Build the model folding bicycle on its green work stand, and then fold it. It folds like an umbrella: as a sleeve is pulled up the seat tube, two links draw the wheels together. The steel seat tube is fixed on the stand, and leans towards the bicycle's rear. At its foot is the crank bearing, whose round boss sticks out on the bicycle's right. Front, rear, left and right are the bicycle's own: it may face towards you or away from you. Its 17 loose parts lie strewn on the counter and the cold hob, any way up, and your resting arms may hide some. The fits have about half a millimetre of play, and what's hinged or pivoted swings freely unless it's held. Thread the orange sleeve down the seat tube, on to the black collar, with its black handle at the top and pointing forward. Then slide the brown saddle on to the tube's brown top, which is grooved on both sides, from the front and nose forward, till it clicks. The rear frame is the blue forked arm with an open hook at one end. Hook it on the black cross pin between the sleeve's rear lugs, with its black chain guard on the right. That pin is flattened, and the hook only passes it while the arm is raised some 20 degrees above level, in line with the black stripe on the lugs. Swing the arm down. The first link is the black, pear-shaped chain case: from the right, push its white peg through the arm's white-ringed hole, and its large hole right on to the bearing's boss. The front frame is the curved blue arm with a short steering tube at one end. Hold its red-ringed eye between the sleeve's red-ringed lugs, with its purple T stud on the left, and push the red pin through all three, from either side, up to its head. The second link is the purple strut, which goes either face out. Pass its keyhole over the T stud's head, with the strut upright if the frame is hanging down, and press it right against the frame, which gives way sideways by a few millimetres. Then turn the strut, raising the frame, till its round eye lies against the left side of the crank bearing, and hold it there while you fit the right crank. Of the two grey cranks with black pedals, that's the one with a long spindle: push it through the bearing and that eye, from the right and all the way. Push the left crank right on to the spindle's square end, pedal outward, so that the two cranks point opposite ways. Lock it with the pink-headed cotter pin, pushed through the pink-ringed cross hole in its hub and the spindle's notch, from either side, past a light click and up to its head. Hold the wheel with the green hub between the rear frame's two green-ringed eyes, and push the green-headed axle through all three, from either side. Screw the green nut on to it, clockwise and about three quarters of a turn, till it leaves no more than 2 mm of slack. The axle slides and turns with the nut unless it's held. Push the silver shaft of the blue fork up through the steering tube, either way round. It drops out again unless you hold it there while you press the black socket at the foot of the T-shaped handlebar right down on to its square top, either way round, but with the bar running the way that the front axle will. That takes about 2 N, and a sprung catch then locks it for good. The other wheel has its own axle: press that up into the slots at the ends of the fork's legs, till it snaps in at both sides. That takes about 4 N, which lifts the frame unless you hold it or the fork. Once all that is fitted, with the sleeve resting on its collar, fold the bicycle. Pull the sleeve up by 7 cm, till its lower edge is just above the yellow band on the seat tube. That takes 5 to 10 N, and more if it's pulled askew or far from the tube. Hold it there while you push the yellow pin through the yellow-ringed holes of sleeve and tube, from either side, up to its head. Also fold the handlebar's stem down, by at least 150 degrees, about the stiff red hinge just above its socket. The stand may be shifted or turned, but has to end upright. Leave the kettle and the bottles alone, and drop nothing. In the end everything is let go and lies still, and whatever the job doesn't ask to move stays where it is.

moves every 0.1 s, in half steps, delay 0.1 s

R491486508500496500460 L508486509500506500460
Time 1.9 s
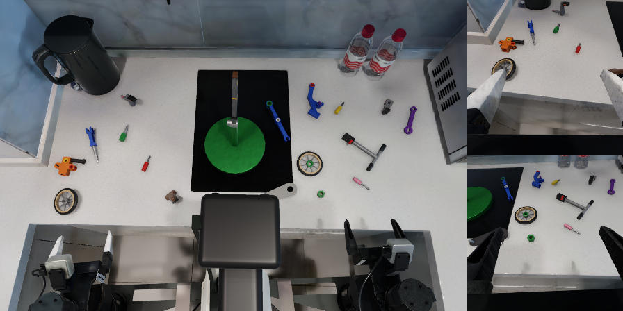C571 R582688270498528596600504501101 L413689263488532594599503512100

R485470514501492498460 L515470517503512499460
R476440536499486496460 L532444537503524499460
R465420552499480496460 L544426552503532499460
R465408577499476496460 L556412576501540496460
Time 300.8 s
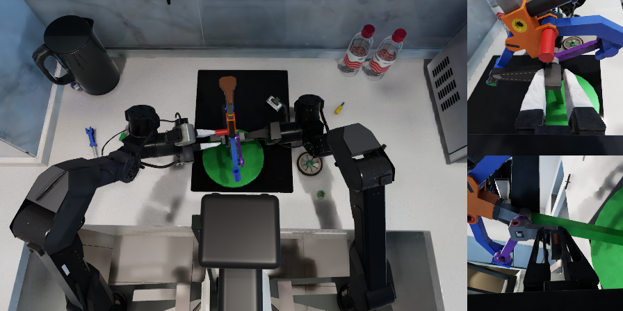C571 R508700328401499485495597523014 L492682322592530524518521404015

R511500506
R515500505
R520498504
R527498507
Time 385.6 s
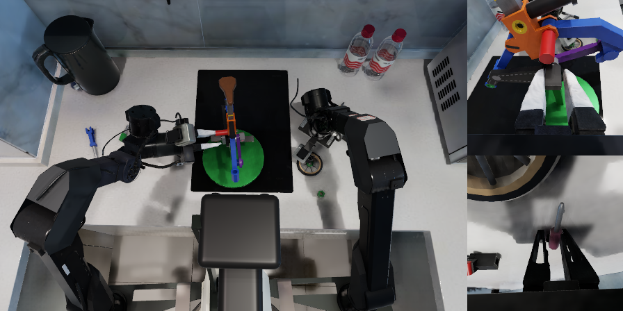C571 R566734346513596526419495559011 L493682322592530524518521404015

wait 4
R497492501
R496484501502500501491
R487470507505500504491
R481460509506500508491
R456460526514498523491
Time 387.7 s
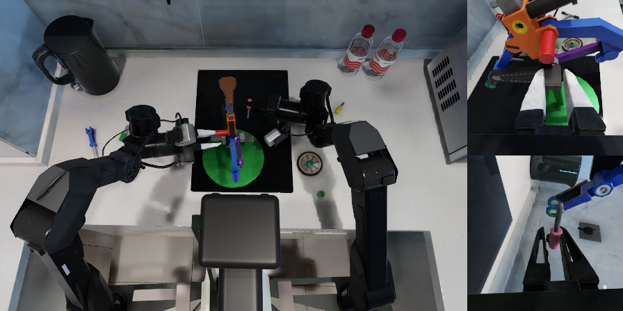C571 R510696353404511525486402490010 L493682322592530524518521404015

R463452438521464521491
R475470452515472513491
R480480462512480510491
R488488477506490506491
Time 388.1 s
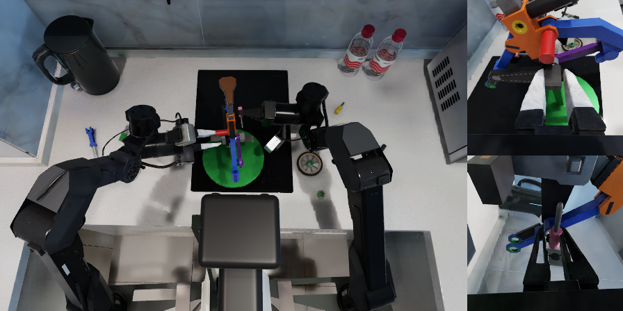C571 R505687343400496504503403476010 L493682322592530524518521404015

R492494487503494503491
R494498492
R494498494
R495498496
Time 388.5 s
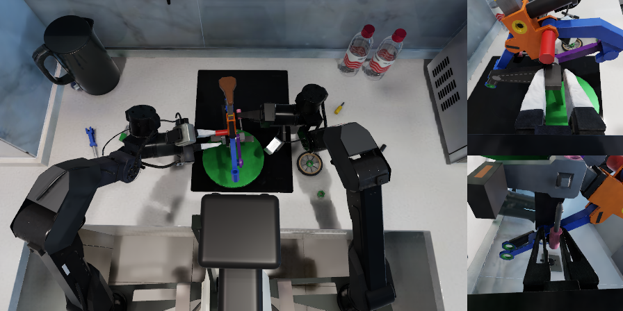C571 R504687341400494500505404474010 L493682322592530524518521404015

R495498496
R493498496
R495498496
R495498496
R495498496
R495498496
R495498496
R495498496
R497500497
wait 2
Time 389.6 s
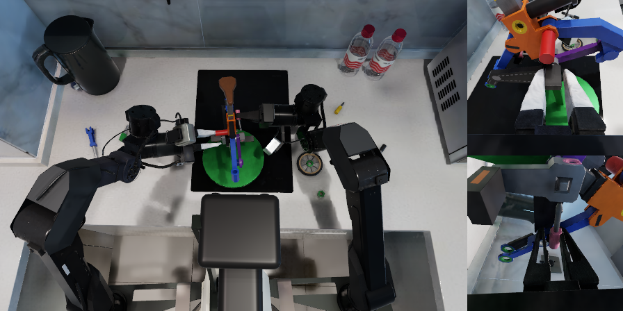C571 R503686340400494500506404474010 L493682322592530524518521404015

hold
R502500501496504499491
R504498499492508499491
R505498497494506500491
R503494497497504501491
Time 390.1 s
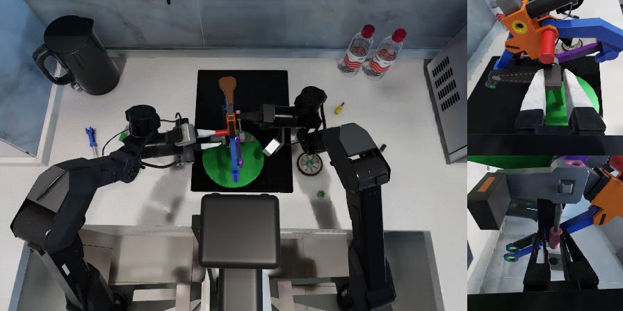C571 R504687340400495502505403478010 L493682322592530524518521404015

R503494499
R502496501
R500496500
R500496500
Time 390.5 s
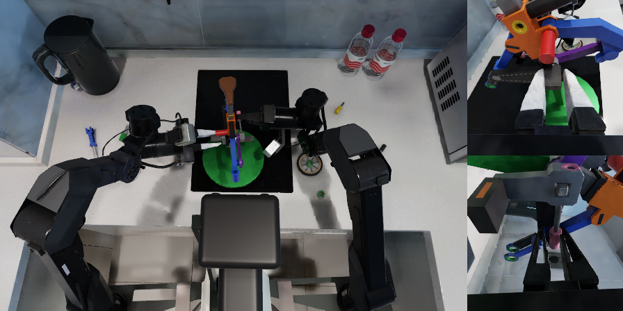C571 R504687340400494503505402479010 L493682322592530524518521404015

R502496501
R502496501
R502496501
R502496501
R502496501
R500496500
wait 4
R501498498
R501498496
R501498496
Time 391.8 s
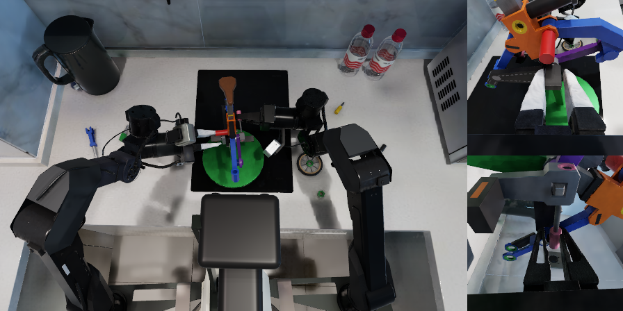C571 R504687340400494504505402479010 L493682322592530524518521404015

hold
R499502497
R497506497
R501506498
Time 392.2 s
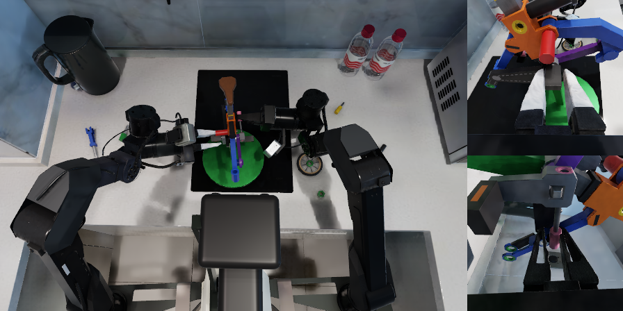C571 R504687339400494504505402478010 L493682322592530524518521404015

R504504499498500499491
R503502499
R499500497
R497500495
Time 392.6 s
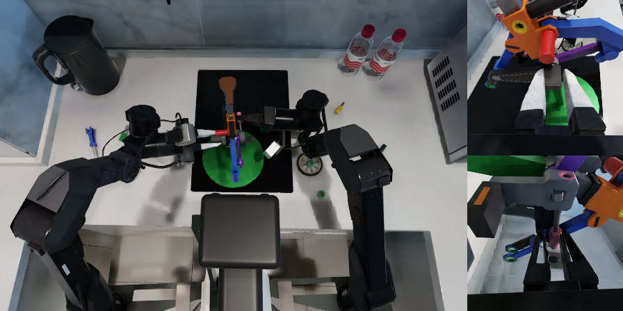C571 R504687339400494504505402479010 L493682322592530524518521404015

R497502497
R502502492
R507504490
R507504492
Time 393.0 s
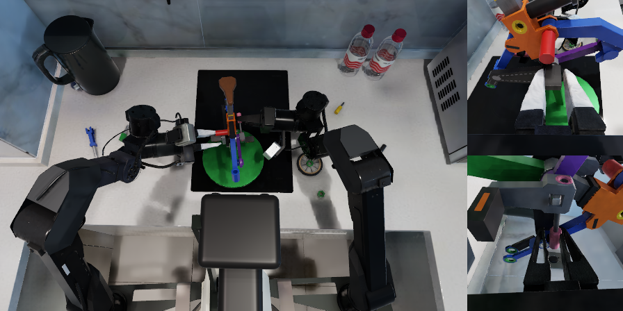C571 R504687338400494504505402479010 L493682322592530524518521404015

R502504492
R500504487
R501504490
R500504487
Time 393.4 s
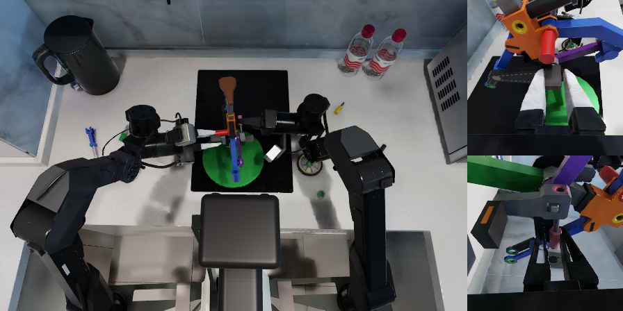C571 R505687336400494505505402479010 L493682322592530524518521404015

R500506485
R501506484
R501506484
R500506485
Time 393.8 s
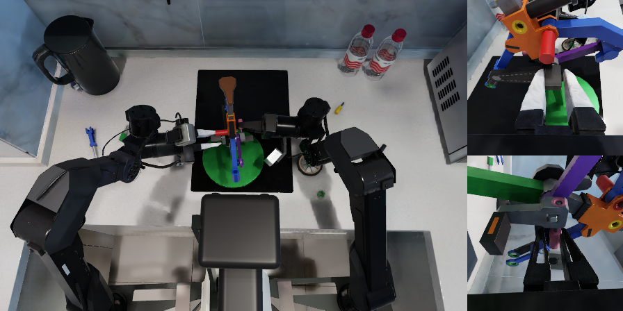C571 R505688334400494504505402479010 L493682322592530524518521404015

R500506485
R501504490
R500502494
hold
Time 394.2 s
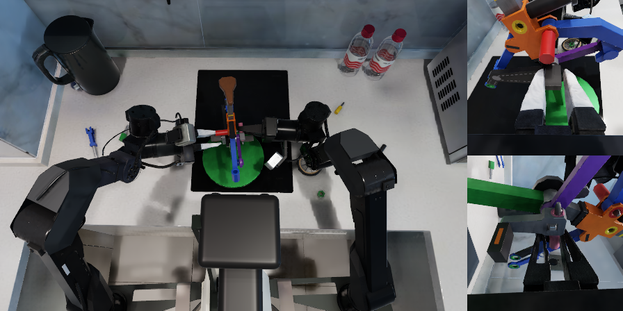C571 R505688332400494504505402479010 L493682322592530524518521404015

hold
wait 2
R499502496
R500502494
R500504494
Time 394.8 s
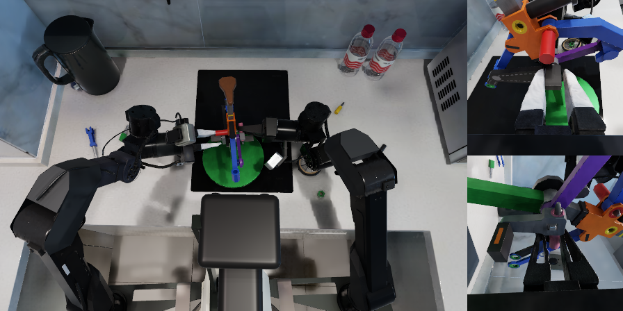C571 R505688332400494505505402479010 L493682322592530524518521404015

R500502494
R500500500500500500491
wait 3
R500500500500500500514 L499500502500498500514
R500500500500500500513 L497502503500498500513
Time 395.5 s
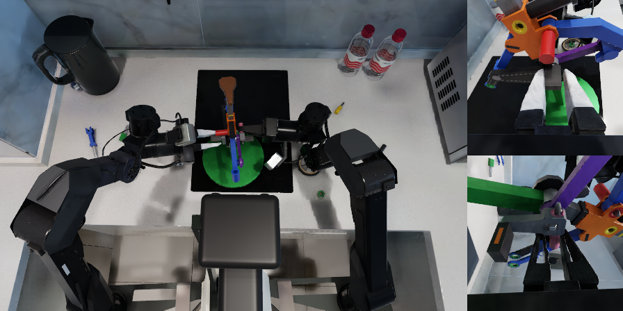C571 R505688332400494506504402479011 L493682322592530524518521404016

R502500501500500500509 L496502501497498501510
R504500501 L490506497
R512502502 L485504495
R520502502 L481500494
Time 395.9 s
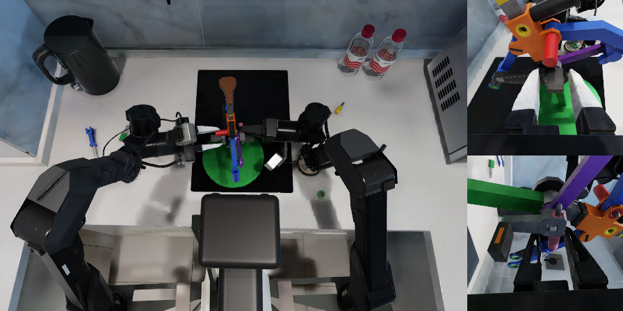C571 R505688331400494505505402479021 L493681323592529525519522404027

R531502508494504498500 L469498492
R543504516488508498500 L459494489
R543510528470516495500 L452492491495496503500
R540518538454522494500 L449490494493492502500
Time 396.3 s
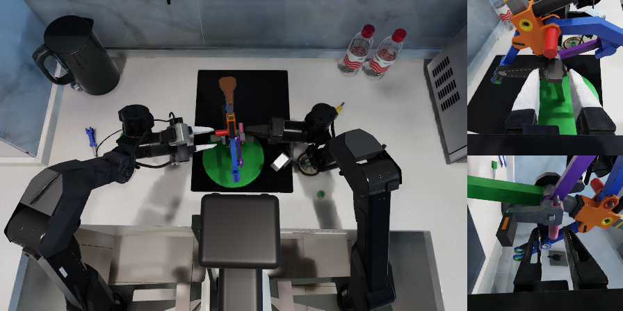C571 R510689332400496507503401486021 L489680322592530525519521404027

R532524546435530492540 L432490502487478507500
R527532553423536490540 L418490508482466509500
R530540545418540489540 L391484505477450512500
R533542540418544489540 L371480503475440513500
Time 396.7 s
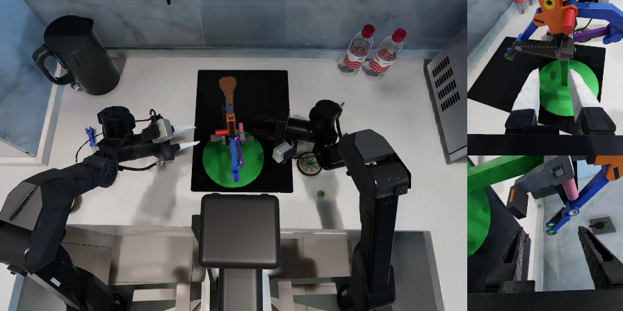C571 R515696340404511527499406535061 L476678324585537538535514407027

R542546528420546487530 L352476489473430512500
R546550519422548488514 L343474478474422511500
R556550503423552486500 L344476455477420507500
R563550495424554482500 L350478442481422507500
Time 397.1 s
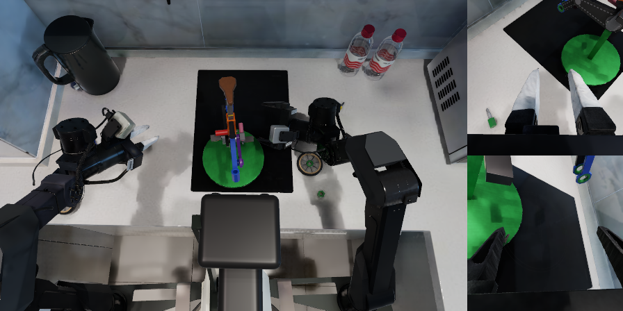C571 R523707344419541542513442581096 L448675323555553565576503435027

R570546478426556481500 L376484435486434506500
R577542470431558478500 L398488438489442503500
R585536451435562473500 L433496452491462501500
R592530441436564469500 L459498464495476503500
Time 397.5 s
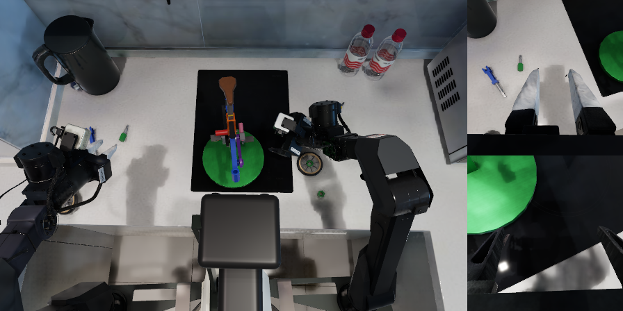C571 R537718338445574539544486589096 L426672314521560577596501473027

R592516428445560468500 L479502479496488501500
R592506426450558465500 L490508484
R576496438463546470500 L495508490
R561490454476534476500 L497508491
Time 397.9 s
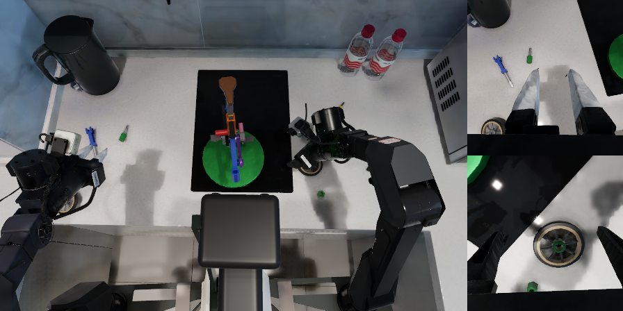C571 R554722324479595521576502565096 L422672312515561578598502480027

R535490475488518486500 L497508491
R520494490496508492500 L497508491
R510498501 L497508491
R506498502 L497508491
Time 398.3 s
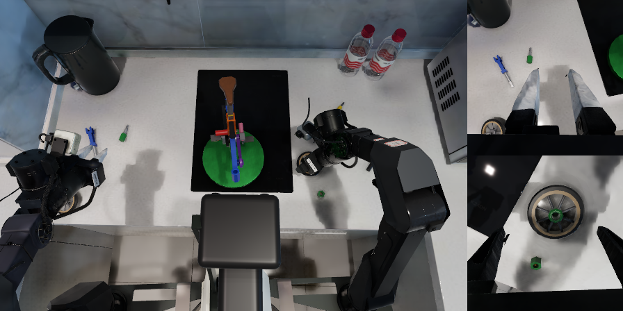C571 R560720319490598515583500556096 L422672312515561578598502480027

R505500504 L497508491
R505498504 L497508491
R505500504 L497508491
R506500502 L498506493
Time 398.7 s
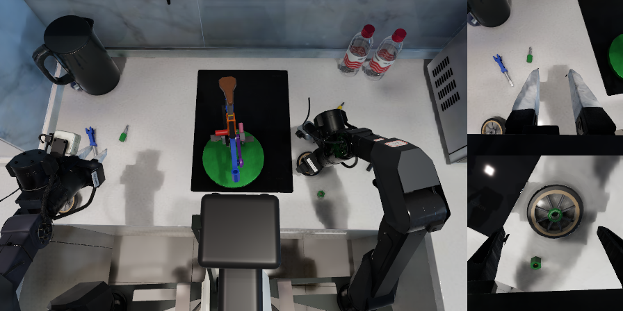C571 R560720319490598515583500555096 L422672311514561578598501481027

R506500502 L499502496
R505498504
R505498504
R505498504
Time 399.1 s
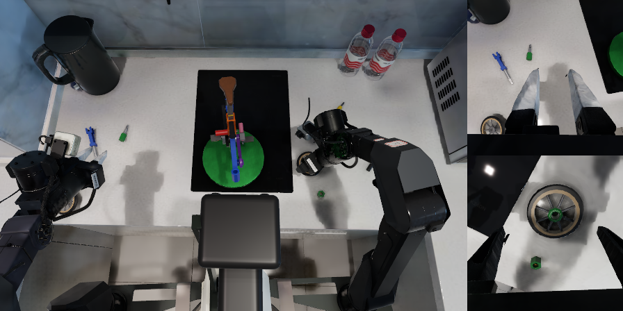C571 R560720318490598515583500555096 L422673310514562577598501481027

R506500502
R506500502
R505500504
R503498503
R503500503
R504500501
R504500501
R503500503
R503498503
R503498503
R503500503
R504500501
R504500501
R503500503
R503498503
R501514503500500500500
R499530504498498499500
R500550506
R502564507
R503558505
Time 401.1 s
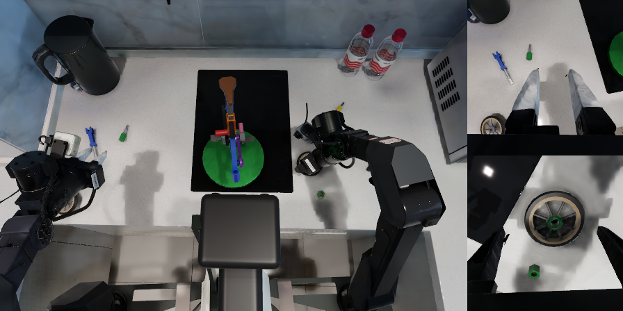C571 R560726320490598516583499556096 L422673310514562577598501481027

R501546504
R501530504
R501520503
R504510501
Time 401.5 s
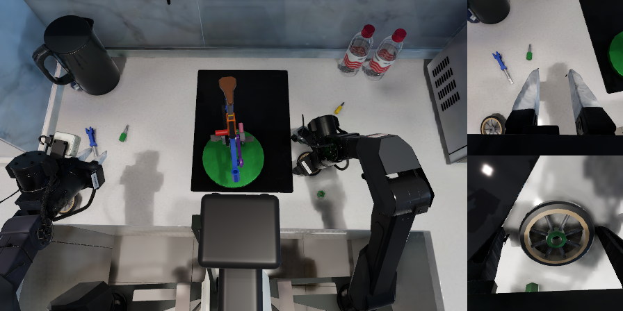C571 R560733321490598515583500556096 L422673310514562577598501481027

R504506501
R504504501500500500460
R502504501500500500460
R504504501500500500460
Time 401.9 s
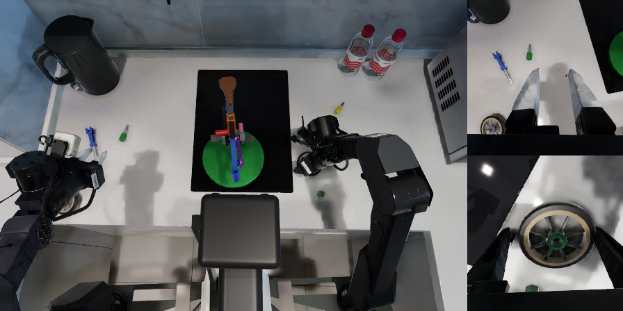C571 R560734321490598515583500556081 L422673310514562577598501481027

R504504501500500500460
R504504501500500500460
R504504501500500500460
R504504501
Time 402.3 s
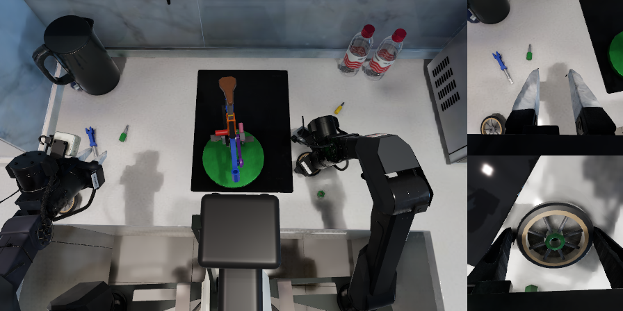C571 R560734321490598515583500556080 L422673310514562577598501481027

R504504501
R504504501
R504504501
R504504501
R504502501
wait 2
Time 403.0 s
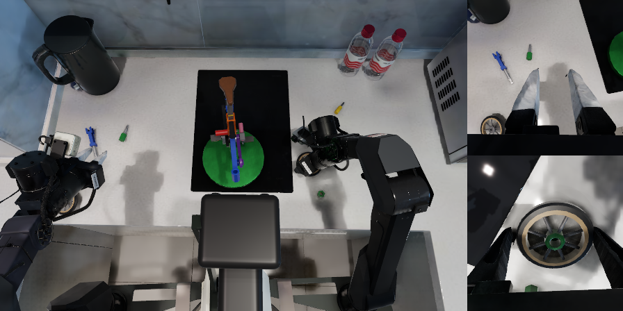C571 R560734321489598515582500557080 L422673310515562577598501481027

R499494502 L510500516502506501500
R497484501 L518502531503512503500
R493470508501500503490 L539506563505526506500
R487456515505502506490 L557514585505536506500
R466452540509510518490 L580528605506544506500
R450456560512516527490 L597542612508548509500
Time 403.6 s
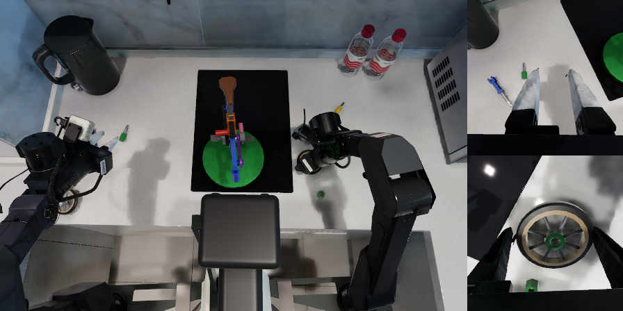C571 R559729322487598515584502554080 L430672322527558577593507463027

R430472587515522538490 L611554606510548509500
R412484604515526547490 L617564600510548507500
R402490610513524552490 L625574583510548507500
R399488607512520554490 L628580574512546508500
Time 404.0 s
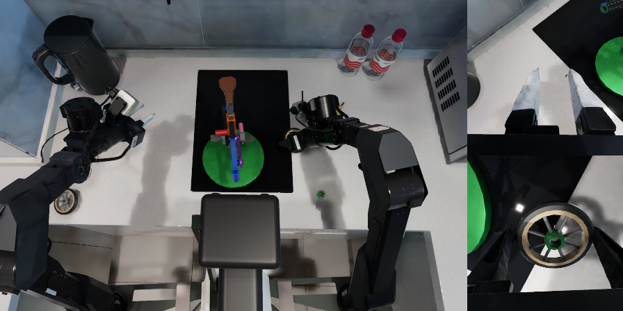C571 R545724340464589528589523539079 L450678342547553570575518436027

R396480603510516560490 L633584557513544506500
R390476602509514566490 L632588546513542504500
R384468595502508574490 L613580527511534504500
R379462585498500579490 L591570516508526502500
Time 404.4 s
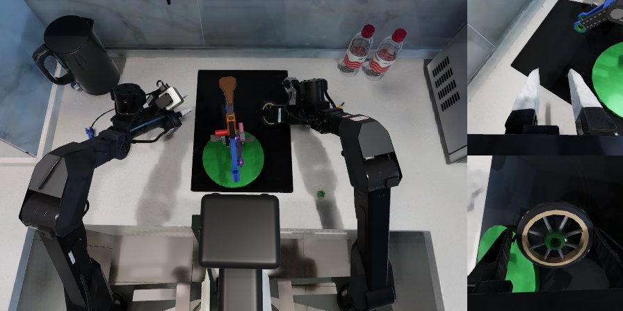C571 R525720360433564539574560529079 L473691353564548560552530420027

R380458561493484582490 L561548507504518501500
R384456537492472584490 L536526505504510501500
R410470505490466566490 L516510503
R430484482493462550490 L510504501
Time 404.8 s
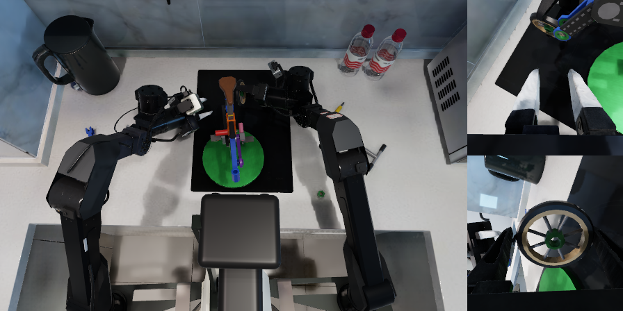C571 R504711371405518526526593528079 L483699354570547554544532416027

R457492478494470532490 L506500500
R473494481501480517490 L506502500
R485492489500490506490 L506502500
R489486494503496503490 L506502500
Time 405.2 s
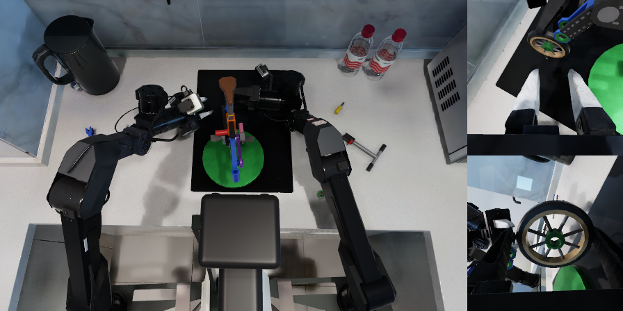C571 R497712368400500509503597525079 L483699355570547554544533416027

R491486495 L505502497
R491490495 L505502497
R491490495 L505502497
R491490495 L506502500
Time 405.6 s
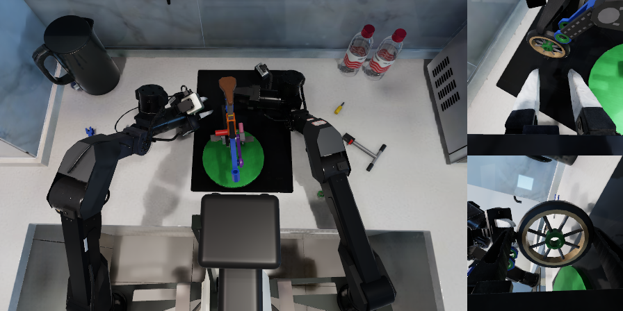C571 R497711368400500509502597526079 L484698355570546555544533416027

R491490495 L506502500
R491492495 L504502499
R491492495 L503504499
R491490495 L503504499
R491490495 L503504499
R491490495 L503504499
R491490495 L504504499
R491490495 L504502499
R489490494 L504502499
R493492496 L503504499
R495494496 L503504499
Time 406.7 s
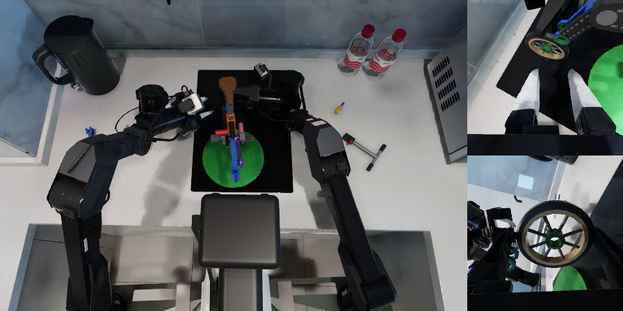C571 R497711367400499508501597526079 L484698355570546554543533416027

R495494496 L503504499
R495492496 L503502499
R494492498
R496492499
R497492497
R495494496
R494492498
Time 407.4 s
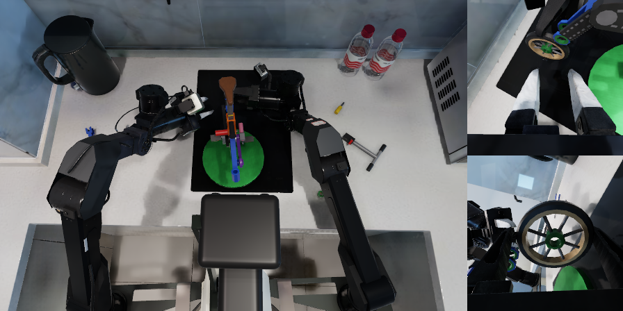C571 R497711367400499508501597526079 L484698355570546554543533416027

R494492498
R495494496
R495494496
R495494496
R496494499
R494492498
R495488496
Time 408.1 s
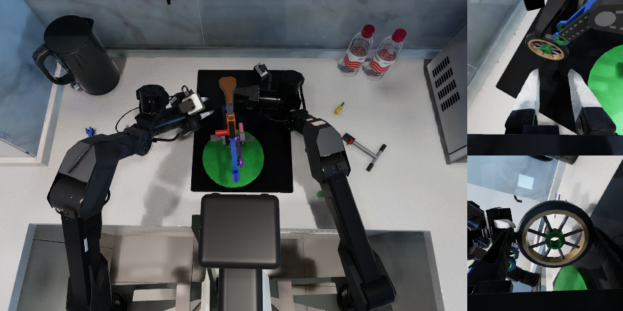C571 R497710367400499508501597526079 L484698354570546554543533416027

R495484494499500504490
R494482494
R494484494
R493488496
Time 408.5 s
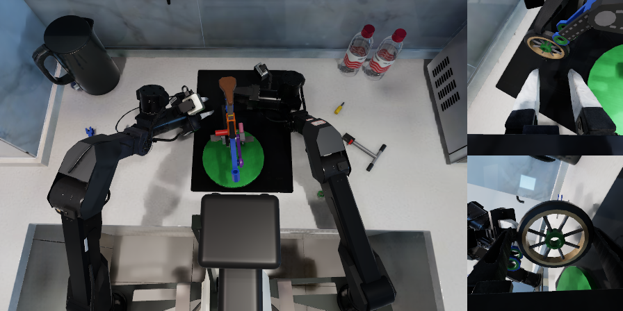C571 R497709367400498508500597525079 L484698354570546554543533416027

R494488498
R494490498
R494492498
R494492498
R494492498
R496492499
R496492499
R494492498
R494492498
R494492498
R496492499
R496492499
R496492499
R496492499
R496494499
R498494499
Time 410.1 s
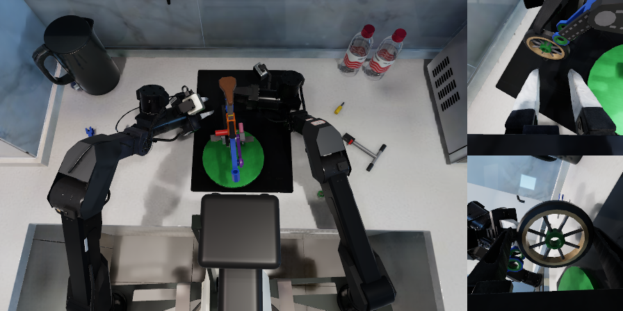C571 R496708366400498508500597525079 L484698354570546554543533416027

R498496499
R498496499
hold
hold
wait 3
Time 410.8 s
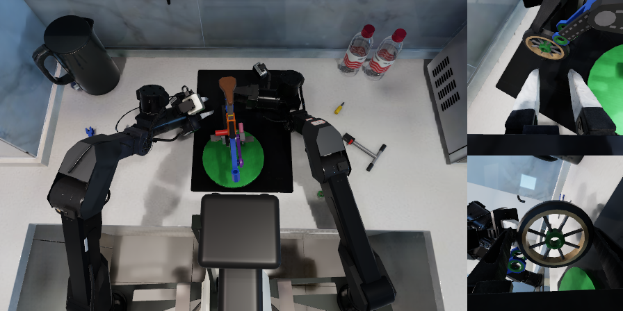C571 R496708366400498508500597526079 L484698354570546554543533416027

hold
R504502501
R506502502500502500490
R506504502
R505504504
R505502504
R503504503
